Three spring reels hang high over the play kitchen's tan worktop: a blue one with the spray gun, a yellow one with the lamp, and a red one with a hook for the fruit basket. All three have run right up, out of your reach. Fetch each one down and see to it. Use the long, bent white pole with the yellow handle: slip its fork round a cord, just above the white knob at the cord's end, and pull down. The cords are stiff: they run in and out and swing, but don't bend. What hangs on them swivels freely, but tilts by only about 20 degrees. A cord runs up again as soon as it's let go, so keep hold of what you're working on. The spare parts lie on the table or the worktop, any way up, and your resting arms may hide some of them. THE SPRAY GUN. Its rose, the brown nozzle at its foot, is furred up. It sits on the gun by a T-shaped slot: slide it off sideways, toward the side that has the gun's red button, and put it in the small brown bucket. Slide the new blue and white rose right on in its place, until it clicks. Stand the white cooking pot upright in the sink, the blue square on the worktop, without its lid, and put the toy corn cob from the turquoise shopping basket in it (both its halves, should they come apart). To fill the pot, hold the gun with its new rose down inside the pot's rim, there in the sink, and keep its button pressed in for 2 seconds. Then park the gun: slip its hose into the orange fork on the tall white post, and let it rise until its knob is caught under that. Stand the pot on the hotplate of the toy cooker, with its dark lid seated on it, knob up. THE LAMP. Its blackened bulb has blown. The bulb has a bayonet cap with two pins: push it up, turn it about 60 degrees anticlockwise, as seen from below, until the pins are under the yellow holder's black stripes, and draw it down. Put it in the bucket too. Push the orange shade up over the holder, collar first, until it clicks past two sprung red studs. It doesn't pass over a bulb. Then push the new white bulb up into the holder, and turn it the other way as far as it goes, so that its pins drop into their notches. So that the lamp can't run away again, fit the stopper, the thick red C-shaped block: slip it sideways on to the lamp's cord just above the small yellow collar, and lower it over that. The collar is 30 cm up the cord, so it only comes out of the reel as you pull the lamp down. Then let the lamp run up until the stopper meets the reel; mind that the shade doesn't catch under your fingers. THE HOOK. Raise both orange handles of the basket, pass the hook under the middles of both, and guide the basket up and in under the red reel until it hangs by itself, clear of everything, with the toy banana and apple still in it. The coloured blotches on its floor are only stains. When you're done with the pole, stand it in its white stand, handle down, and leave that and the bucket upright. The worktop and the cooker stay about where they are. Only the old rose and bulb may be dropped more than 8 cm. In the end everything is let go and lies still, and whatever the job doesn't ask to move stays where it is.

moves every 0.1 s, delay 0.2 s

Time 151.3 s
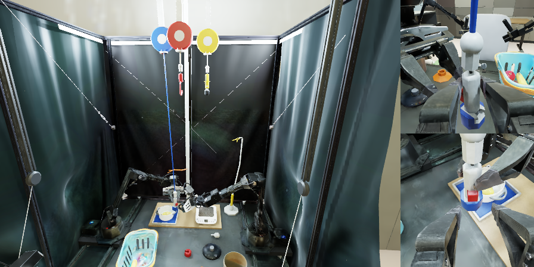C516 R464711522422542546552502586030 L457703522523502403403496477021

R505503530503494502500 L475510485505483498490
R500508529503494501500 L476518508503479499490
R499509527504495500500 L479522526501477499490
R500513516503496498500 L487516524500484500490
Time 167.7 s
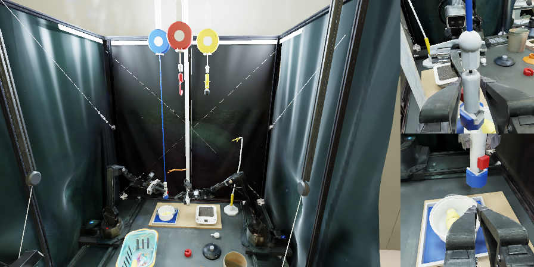C516 R450724561404522517516496599000 L435709565596503472472501404021

R502498504 L484490528498486500490
L487493522499490501490
L492493518499491501490
L496493515499492500490
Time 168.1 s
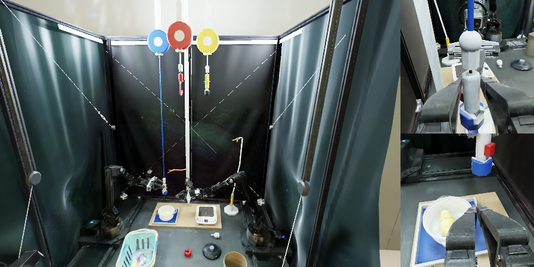C516 R451723564404521519519496598000 L432706573599502486486500401021

L498492514499492500490
L499493512499493500490
L500494509499494500490
L500495509499495500490
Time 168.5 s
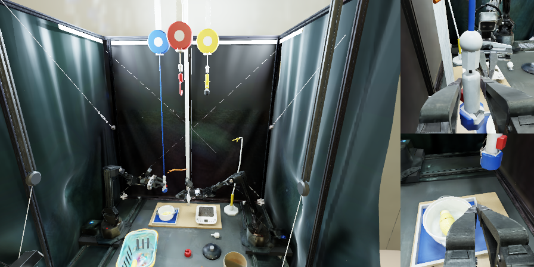C516 R451723564404521519519496598000 L432703578600502495495499400021

L500495507499496500490
L500495507499495500490
L499497505499497501490
L499498503
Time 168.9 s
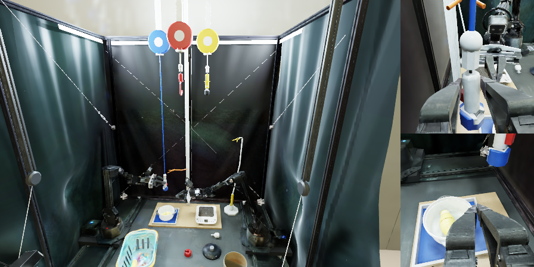C516 R451723564404521519519496598000 L433702581600502501501499400021

L498499502
L498500501
L498499501
L498499501
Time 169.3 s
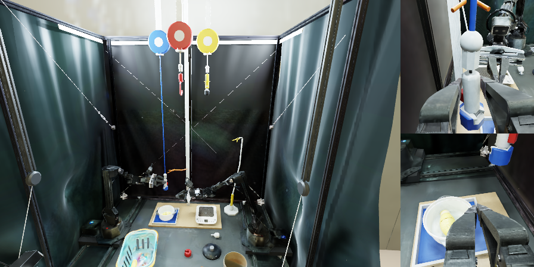C516 R451723564404521519519496598000 L433701581600502503503498400021

L498499501
L498499502
L499499502
L499499502
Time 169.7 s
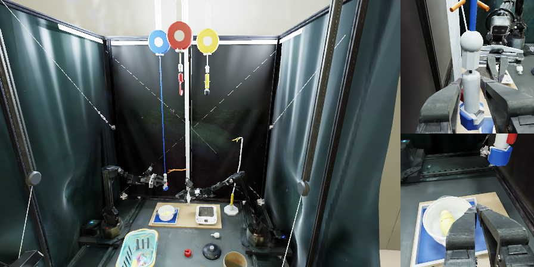C516 R451723564404521519519496598000 L433701581600503502502498400021

L498499502
L498499502
L498499501
L499500501
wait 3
L509501502500499498490
L518503503500499497490
